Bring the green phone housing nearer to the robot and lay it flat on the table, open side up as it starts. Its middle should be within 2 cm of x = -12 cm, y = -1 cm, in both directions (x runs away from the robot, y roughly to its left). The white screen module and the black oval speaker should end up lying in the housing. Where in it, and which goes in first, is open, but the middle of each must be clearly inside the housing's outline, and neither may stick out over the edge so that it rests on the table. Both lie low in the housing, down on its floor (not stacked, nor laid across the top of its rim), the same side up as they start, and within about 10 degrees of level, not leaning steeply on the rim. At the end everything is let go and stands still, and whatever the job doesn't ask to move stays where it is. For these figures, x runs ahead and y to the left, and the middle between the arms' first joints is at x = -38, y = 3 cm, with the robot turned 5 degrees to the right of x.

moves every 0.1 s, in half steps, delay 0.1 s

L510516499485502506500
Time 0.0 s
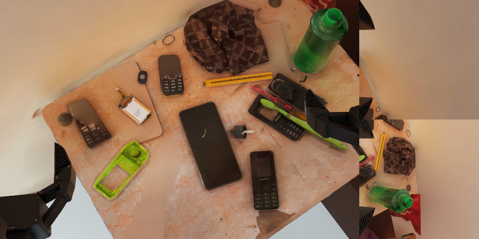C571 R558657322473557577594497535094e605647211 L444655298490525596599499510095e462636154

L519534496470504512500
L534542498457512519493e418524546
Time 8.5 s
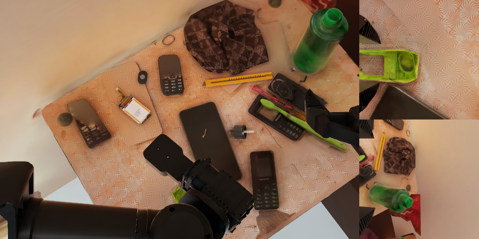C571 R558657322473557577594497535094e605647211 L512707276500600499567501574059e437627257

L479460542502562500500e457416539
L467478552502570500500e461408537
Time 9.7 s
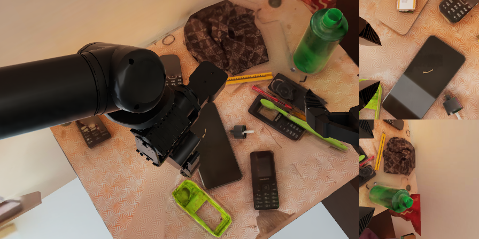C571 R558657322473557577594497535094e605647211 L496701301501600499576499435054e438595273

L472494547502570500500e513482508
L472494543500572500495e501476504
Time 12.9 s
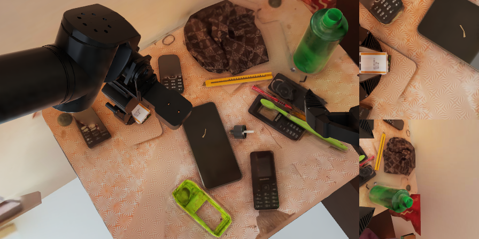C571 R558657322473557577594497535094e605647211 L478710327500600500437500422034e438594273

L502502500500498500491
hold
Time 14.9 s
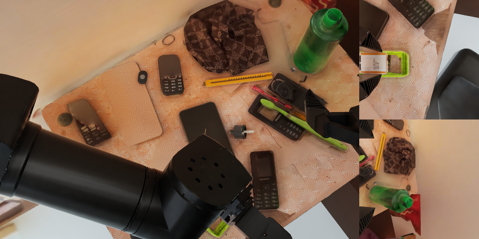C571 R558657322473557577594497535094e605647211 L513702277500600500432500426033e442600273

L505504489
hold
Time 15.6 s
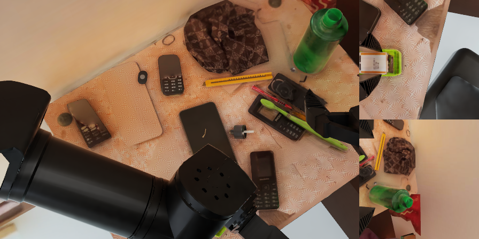C571 R558657322473557577594497535094e605647211 L514705275500600500432500427033e443602273

L502516500e499524492
L502510500e495524489
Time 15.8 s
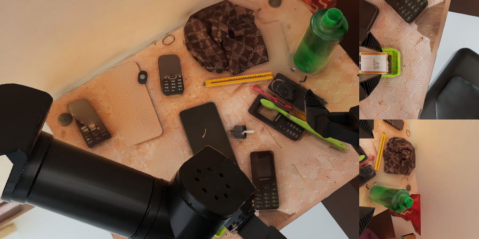C571 R558657322473557577594497535094e605647211 L514707276500600500432500427033e443604273

L501506496500500500514
L502500500500500500505
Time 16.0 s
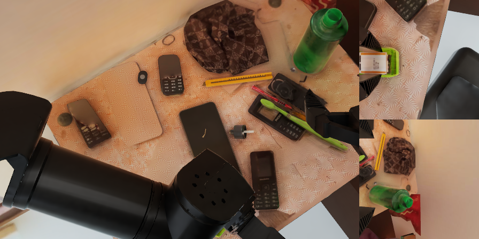C571 R558657322473557577594497535094e605647211 L514708275500600500432500427034e443606272

hold
hold
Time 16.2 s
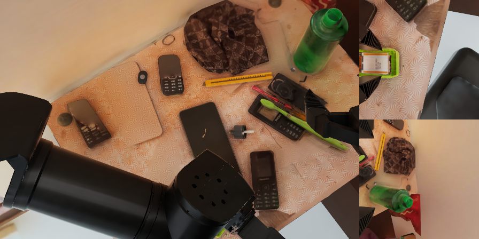C571 R558657322473557577594497535094e605647211 L514708275500600500432500427039e443606272

hold
hold
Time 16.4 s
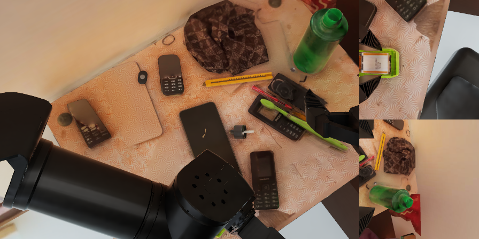C571 R558657322473557577594497535094e605647211 L514708275500600500432500427038e443606272

L500476502
L499450504
L480450546504514499500
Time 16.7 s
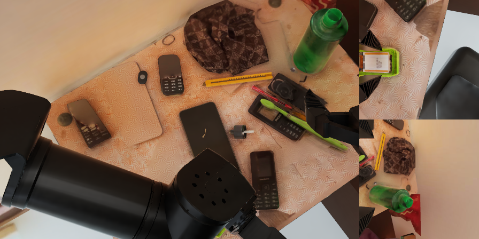C571 R558657322473557577594497535094e605647211 L514705275500600499432499427038e442604272

L461464586508528499500
L439484617512532503500
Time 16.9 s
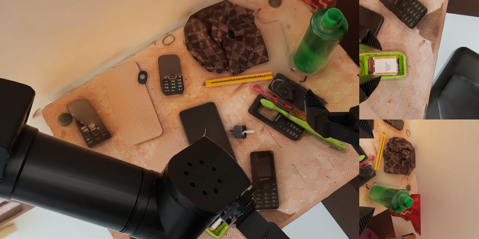C571 R558657322473557577594497535094e605647211 L513701280501600500426501433038e440599273

L438496621512534503500e467464492
L434500623511534505500e473480492
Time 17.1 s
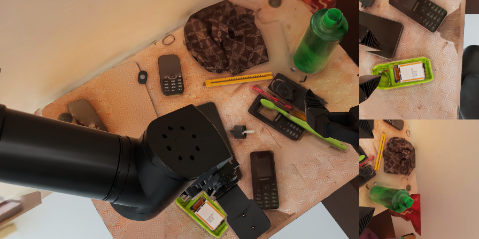C571 R558657322473557577594497535094e605647211 L508699292501600504417503444038e436593273

L437502617509532505500
L438500621511532505495
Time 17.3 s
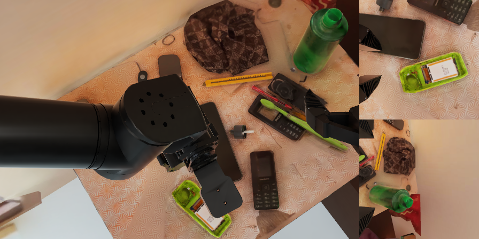C571 R558657322473557577594497535094e605647211 L502700303501600507410504456038e434591272

L436500621511534505495
L438500619509534505500
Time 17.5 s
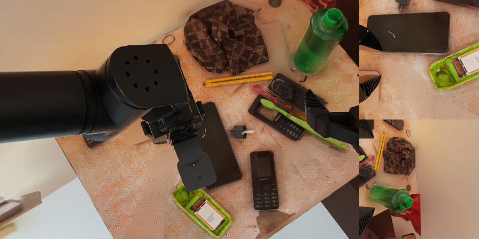C571 R558657322473557577594497535094e605647211 L496700315501599511405505468036e435589273

L436498621511534507500e535514512
L441498611511530507500e541524511
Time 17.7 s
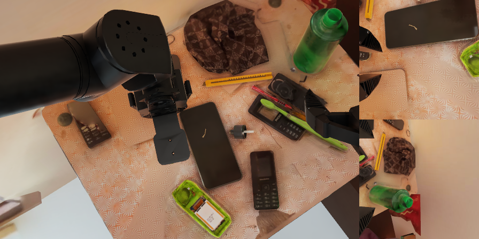C571 R558657322473557577594497535094e605647211 L490700327501599514402504482034e439588275

L454502595507524505500
L467500572505520505500
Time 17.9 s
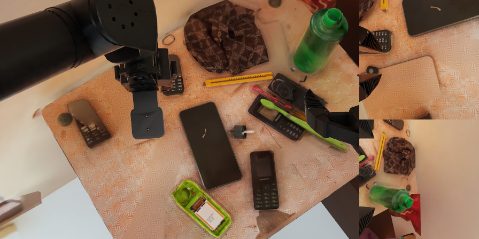C571 R558657322473557577594497535094e605647211 L485699338501598518400502494034e444590276

L467500552505514505500
L479502526502506502500
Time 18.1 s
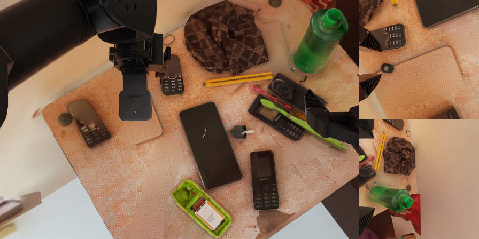C571 R558657322473557577594497535094e605647211 L482699345501598520400501501034e449591277

L491502507e504514499
Le496512498
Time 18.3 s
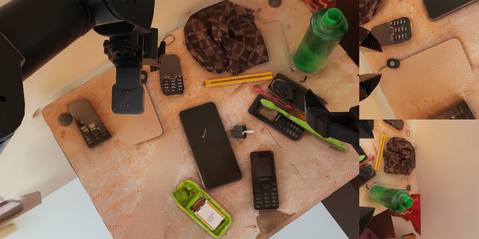C571 R558657322473557577594497535094e605647211 L480699347501598520400500503034e451592278

L502502498
hold
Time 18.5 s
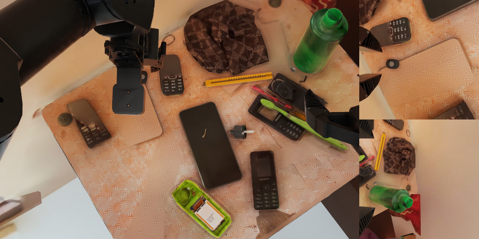C571 R558657322473557577594497535094e605647211 L481699347501598520400501502034e451593277

L496502499
hold
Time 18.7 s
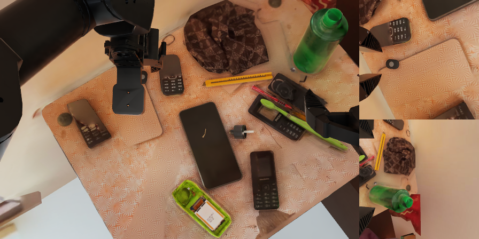C571 R558657322473557577594497535094e605647211 L481699347501598520400500502034e451593277

hold
hold
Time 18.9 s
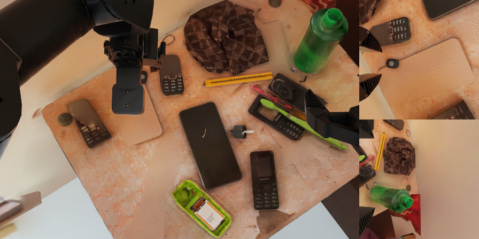C571 R558657322473557577594497535094e605647211 L481700347501598520400500502034e451594277

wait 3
L500518500500504500500
L498538500500510500500
L499546494500506502500
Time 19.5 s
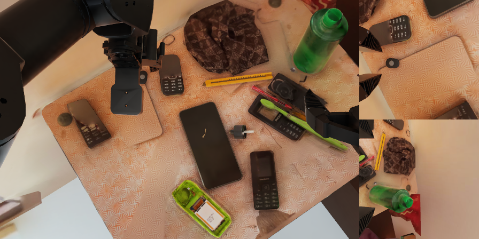C571 R558657322473557577594497535094e605647211 L481702347502598520400501505034e452595277

L497542496
L500528498
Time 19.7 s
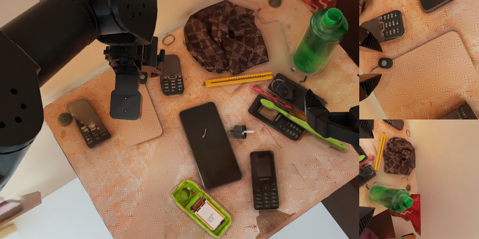C571 R558657322473557577594497535094e605647211 L480706347502598520400500506034e455598277

L500518498
L500510500e507520495
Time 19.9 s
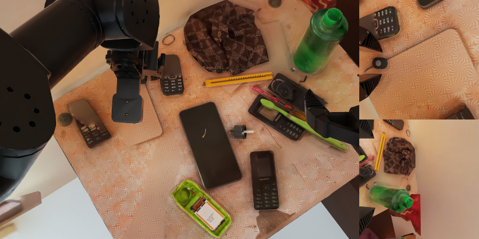C571 R558657322473557577594497535094e605647211 L480709347501598520400500506034e456600277

L500506500e505518495
L506502499499500496476
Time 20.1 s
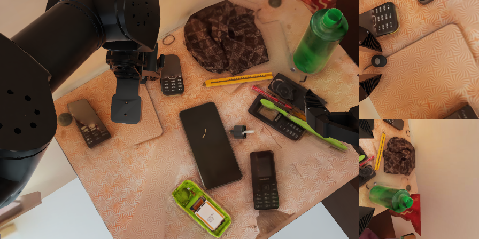C571 R558657322473557577594497535094e605647211 L480710347500598520400499506034e457601277

L502500498498500500476
L500502498500500502482
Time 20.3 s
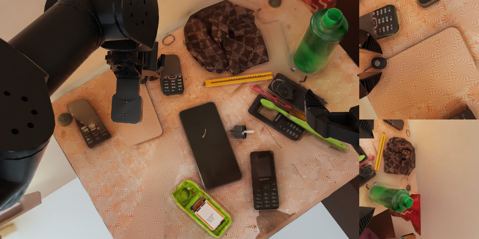C571 R558657322473557577594497535094e605647211 L480709347502598520400500506023e457602276

L500504498500500500493
L501504496500500500493
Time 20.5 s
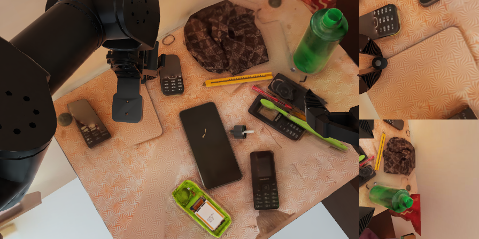C571 R558657322473557577594497535094e605647211 L480709347501598520400500506018e457602276

L501504496498500500492
L502504496
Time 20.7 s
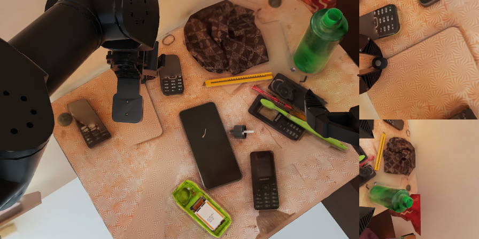C571 R558657322473557577594497535094e605647211 L480709347501598520400500506018e457602276

L500504498
L500502498
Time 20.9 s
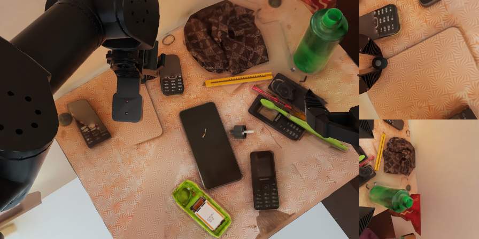C571 R558657322473557577594497535094e605647211 L480709347501598520400500506018e458602276

L501502496
L501504496
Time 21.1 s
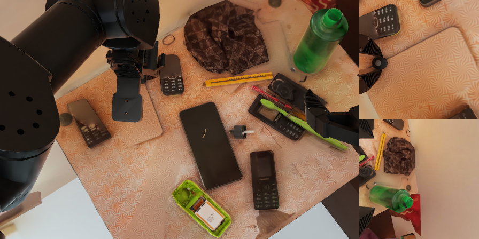C571 R558657322473557577594497535094e605647211 L480709347501598520400500506018e458602276

L501504496
L500502498
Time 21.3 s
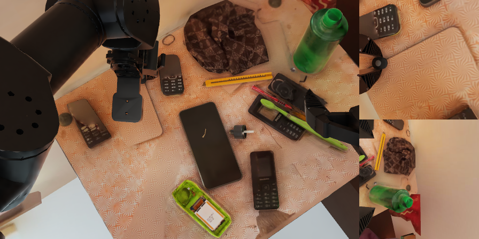C571 R558657322473557577594497535094e605647211 L480709347501598520400500506018e458602276

L500502498
L500502498
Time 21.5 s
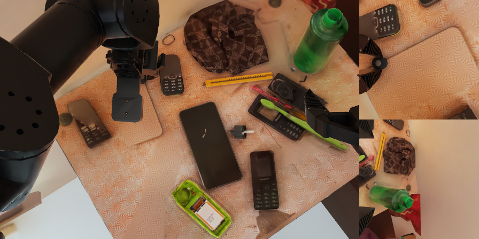C571 R558657322473557577594497535094e605647211 L480709347501598520400500506018e458602276

L501502496
L501502496
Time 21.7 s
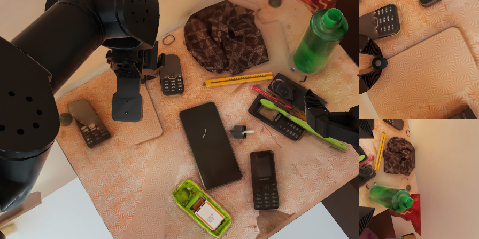C571 R558657322473557577594497535094e605647211 L480709347501598520400500506018e458602276

L500502498
L500502498
